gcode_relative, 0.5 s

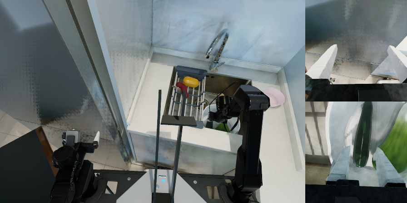R 362 -315 -131, 26 6 -97, -19 -98 -11, 48. L 142 336 148, 93 4 -36, 2 -100 -5, 101. Camera -125 50 866, 52 1 -85, 4 -100 1

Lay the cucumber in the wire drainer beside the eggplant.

T1 G91 G1 X15.0 Y-0.1 Z-32.5 A-5.0 B4.7 C-1.6 S57.5
